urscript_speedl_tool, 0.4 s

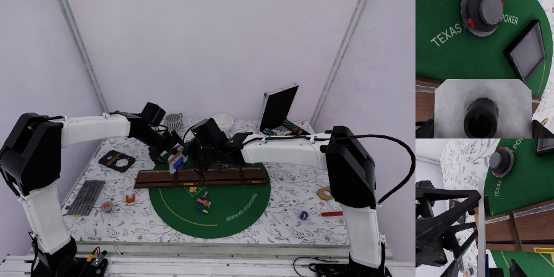R -73 502 496, -58 61 53, 64 75 -16, 49. L -133 547 555, 47 83 30, 71 -55 43, 89. Camera 655, 0 65 76, 100 0 0

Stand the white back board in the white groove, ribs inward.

speedl(in_tool([0.000, 0.000, 0.002, 0.00, 0.00, 0.01]), a=5) # right
rq_move(125) # right
speedl(in_tool([0.000, 0.001, -0.001, 0.00, 0.00, 0.00]), a=5) # left
rq_move(47) # left
